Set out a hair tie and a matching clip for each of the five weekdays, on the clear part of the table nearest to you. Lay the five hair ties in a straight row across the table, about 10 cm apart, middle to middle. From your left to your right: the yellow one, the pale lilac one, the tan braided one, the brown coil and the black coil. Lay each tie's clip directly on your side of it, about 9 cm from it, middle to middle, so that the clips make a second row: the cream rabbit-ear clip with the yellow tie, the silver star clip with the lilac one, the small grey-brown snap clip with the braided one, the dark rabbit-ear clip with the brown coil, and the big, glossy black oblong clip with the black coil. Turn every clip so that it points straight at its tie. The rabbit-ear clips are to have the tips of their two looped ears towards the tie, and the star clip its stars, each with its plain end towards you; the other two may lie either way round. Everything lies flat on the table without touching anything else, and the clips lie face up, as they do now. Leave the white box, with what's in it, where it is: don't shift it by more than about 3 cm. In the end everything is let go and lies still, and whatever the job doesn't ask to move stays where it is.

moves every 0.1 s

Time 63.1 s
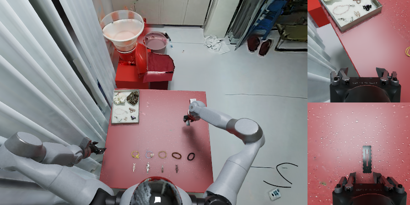C563 R558827379498599511600501503041e602697311 L406815329523589538585501448071e377657284

R512498514
R507498507
hold
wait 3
R500506502
R500512505
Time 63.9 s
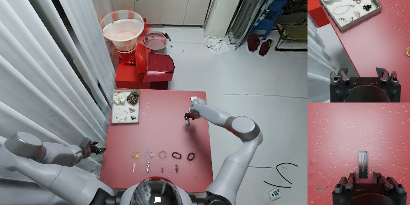C563 R560828382499599512600500503041e598696313 L406815329523589538585501448071e377657284

R499523507501499500500
R499530510e475510514
R499526507e474505514
R504517506
R503509504
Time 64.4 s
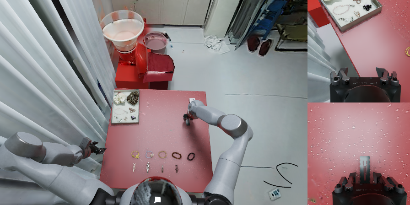C563 R560838386499599512600500504041e590700318 L406815329523589538585501448071e377657284

R502506500
R500503500e489494505
R500503500e487493506
R501502501500499499460
R502502500500500500460
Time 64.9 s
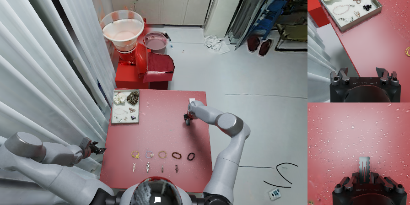C563 R560840386499599512600500504028e587699319 L406815329523589538585501448071e377657284

R500502499500500500470
R500502498500500500474
R500493498500500500474
R500484498500500500474e500483499
R501477500e501479498
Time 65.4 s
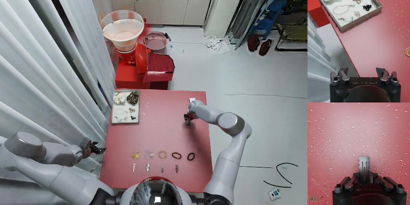C563 R560836386499599512600500504027e587696319 L406815329523589538585501448071e377657284

R501476502
R500486499
R501496499
R500501498
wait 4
R501501488
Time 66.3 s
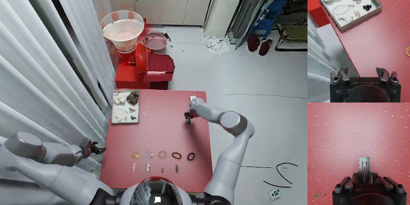C563 R560831385499599513600500504027e589691317 L406815329523589538585501448071e377657284

R501500478
R501499456499502500490
R500499439
R499500424499501501490
R499500421499502501490e540495473
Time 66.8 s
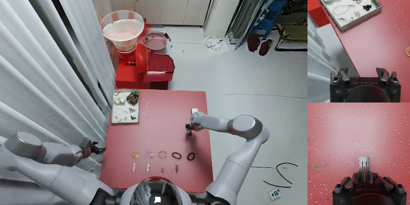C563 R561831360501599513600499500027e600685310 L406815329523589538585501448071e377657284

R498499420e541502471
R495499420498502502490
R496499421
R498499422499501501490
R498499421499502500490e527511475
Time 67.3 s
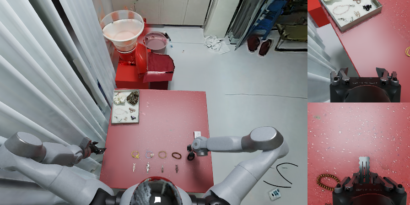C563 R560831322501599513600499497027e615686298 L406815329523589538585501448071e377657284

R498499420e526515475
R497506425498502502490
R498512431498502502490
R499518460
R499522483
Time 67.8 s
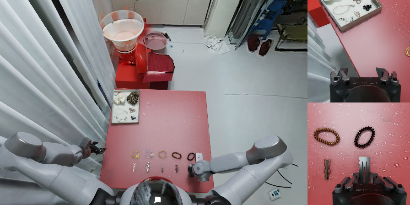C563 R559837293500599511600500494027e621695291 L406815329523589538585501448071e377657284

R500515501500500500514
R501506502500500499510
R499501502501500500508
R499501502
hold
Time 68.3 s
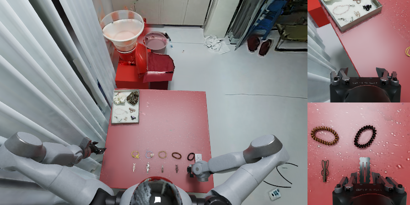C563 R559839293501599512600500494035e620697293 L406815329523589538585501448071e377657284

hold
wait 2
R500491501
R500482501
R510469512
R520460524
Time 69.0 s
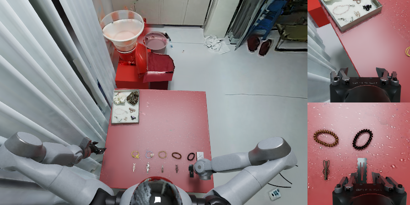C563 R562831295501599511600500495035e624690287 L406815329523589538585501448071e377657284

R530463542
R536469550
R541473554
R539475552e511488469
R529482538e507494480
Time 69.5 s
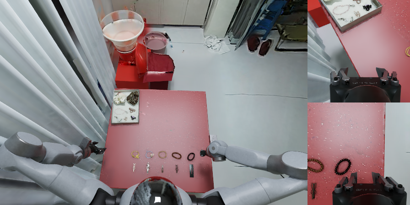C563 R579817316500599511600500495035e630677270 L406815329523589538585501448071e377657284

R519488526
R508494511
R503497504
hold
hold
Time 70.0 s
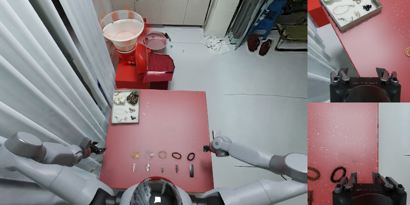C563 R583815321501599512600500494035e630676267 L406815329523589538585501448071e377657284

hold
hold
hold
hold
hold
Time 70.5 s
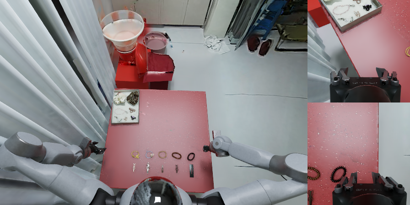C563 R583815321500599512600500494035e630676267 L406815329523589538585501448071e377657284

hold
hold
hold
hold
hold
